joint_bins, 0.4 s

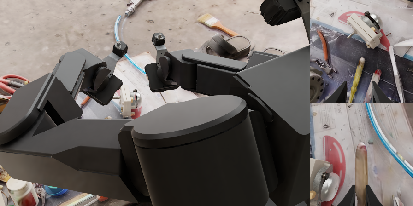R joints -41 4 43 -50 -43 -34 40, 619 -99 67, 59 2 -81, -12 -99 -11, 12. L joints 57 -17 -70 53 40 -26 -43, 591 58 123, 37 -35 -86, -88 -43 -20, 29. Camera -296 421 945, 65 -37 -67, -49 -87 0

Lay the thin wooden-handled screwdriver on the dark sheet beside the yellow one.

149 129 102 98 107 146 95 18 127 134 152 113 169 130 115 76
